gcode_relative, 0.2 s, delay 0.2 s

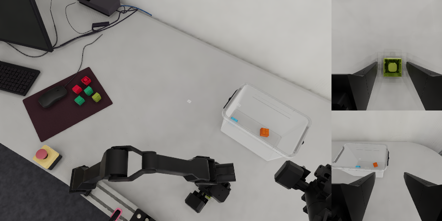R 351 -302 329, 77 -2 -63, -2 -100 0, 53. L 225 -117 24, -4 -35 -94, -99 13 0, 54. Camera 53 -29 935, 37 23 -90, 53 -85 0

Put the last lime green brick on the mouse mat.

T2 G91 G1 X-0.1 Y0.0 Z0.6 A0.1 B0.0 C-0.4 S14.1
